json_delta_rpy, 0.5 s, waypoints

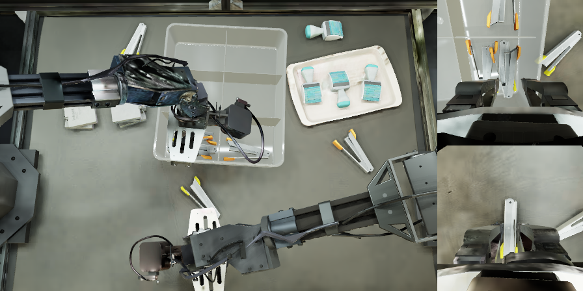R -111 23 12, 0 1 -100, 99 10 0, 18. L 97 76 47, -17 3 -99, -98 5 17, 33. Camera -120 -1 850, 26 2 -97, 1 -100 -1

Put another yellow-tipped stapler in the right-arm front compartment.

{"right": {"position": {"x": 21.1, "y": -6.0, "z": 54.1}, "rotation": {"roll": -0.9, "pitch": -1.1, "yaw": -1.1}, "grip": 0.01}, "left": {"position": {"x": 125.8, "y": 56.6, "z": 52.1}, "rotation": {"roll": -1.9, "pitch": -5.0, "yaw": 38.4}, "grip": 0.70}}
